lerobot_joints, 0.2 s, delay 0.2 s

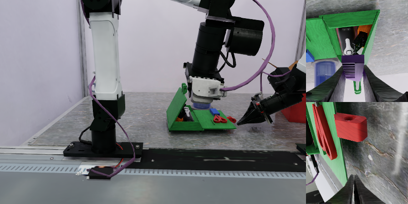R joints 13 90 18 19 -49 45, 190 -109 30, 20 83 -52, -12 -51 -85, 0. L joints -96 89 73 -82 -16 83, 56 69 153, 28 11 -96, -2 99 11, 17. Camera -551 157 300, 96 4 -26, 4 -100 0
{"right_j1.pos": 13.4, "right_j2.pos": 90.4, "right_j3.pos": 17.9, "right_j4.pos": 19.1, "right_j5.pos": -48.9, "right_j6.pos": 44.6, "right_grip.pos": 0, "left_j1.pos": -95.8, "left_j2.pos": 88.9, "left_j3.pos": 72.9, "left_j4.pos": -82.0, "left_j5.pos": -15.6, "left_j6.pos": 82.9, "left_grip.pos": 20}

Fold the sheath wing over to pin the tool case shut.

{"right_j1.pos": 13.4, "right_j2.pos": 90.4, "right_j3.pos": 17.9, "right_j4.pos": 19.1, "right_j5.pos": -48.9, "right_j6.pos": 44.6, "right_grip.pos": 0, "left_j1.pos": -96.2, "left_j2.pos": 89.3, "left_j3.pos": 73.0, "left_j4.pos": -82.1, "left_j5.pos": -16.7, "left_j6.pos": 82.9, "left_grip.pos": 0}
